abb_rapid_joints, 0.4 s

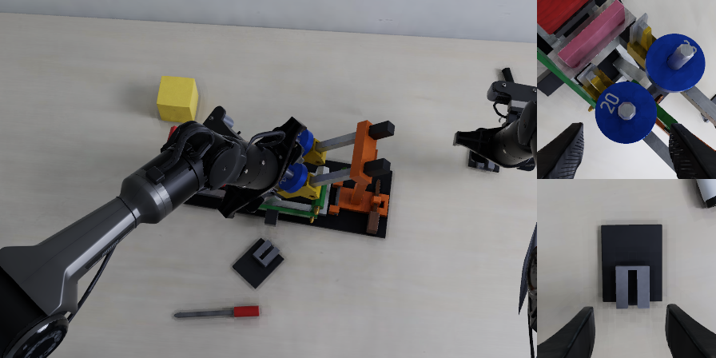R joints -5 122 -89 1 47 0, 474 -345 62, 27 -2 -96, -12 -99 -1, 47. L joints -36 104 -82 -12 44 -78, 356 5 171, 33 -39 -86, 66 -55 50, 59. Camera -1 -14 951, 40 4 -91, 10 -99 0
T_ROB_R: MoveAbsJ [-5.4,122.1,-89.5,1.5,46.7,0.2], vmax, fine, tool0;
T_ROB_R: g_MoveTo 47.3;
T_ROB_L: MoveAbsJ [-36.2,104.5,-82.0,-12.5,43.6,-77.9], vmax, fine, tool0;
T_ROB_L: g_MoveTo 59.2;

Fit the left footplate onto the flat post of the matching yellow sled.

T_ROB_R: MoveAbsJ [-5.8,124.2,-90.0,1.4,45.7,0.4], vmax, fine, tool0;
T_ROB_R: g_MoveTo 47.9;
T_ROB_L: g_MoveTo 59.8;
